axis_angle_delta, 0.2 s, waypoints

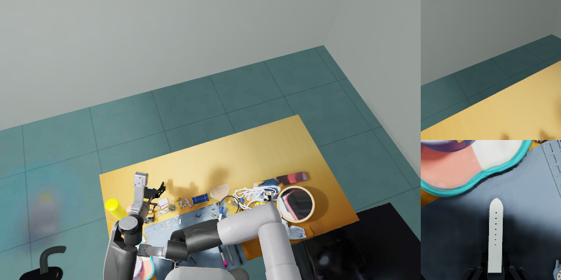R 209 121 24, 1 7 -100, 99 -14 0, 17. L 470 219 190, 82 -11 -57, -15 -99 -2, 70. Camera 65 3 1325, 47 -1 -88, 1 -100 2

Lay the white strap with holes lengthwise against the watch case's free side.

right position: 2.0 0.1 2.1; rotation: 0.02 -0.06 1.00 6.7; gripper: 0.4
